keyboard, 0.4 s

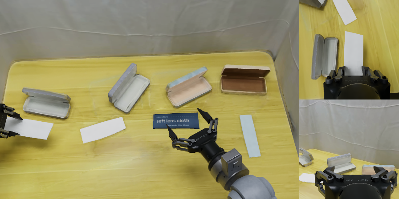R 93 834 393, -47 27 84, 87 -1 49, 102. L -405 911 394, 22 95 21, -13 24 -96, 44. Camera 1012, 0 88 47, 100 0 0

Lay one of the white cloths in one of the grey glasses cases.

L> a7 w12 i1 e1 x12
